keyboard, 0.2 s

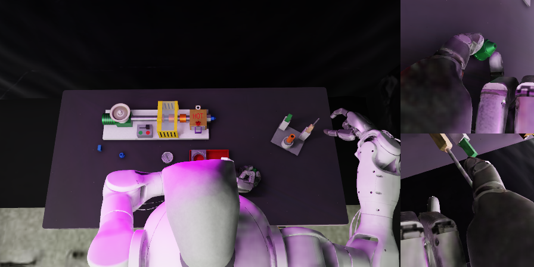R 478 1069 429, -45 86 24, -51 -2 -86, 54, tips -55 -62 202, -52 -126 202, -28 -77 98, -6 -78 91, 12 -85 82. L 218 1242 302, 67 32 68, 73 -6 -69, 17, tips -44 84 194, -45 110 194, -26 79 99, -6 81 93, 13 87 83. Camera 1262, 0 94 35, 100 0 0

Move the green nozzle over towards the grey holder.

R> z2 L> a1 f1 x1 thumb -1 -2 1 index -1 2 1
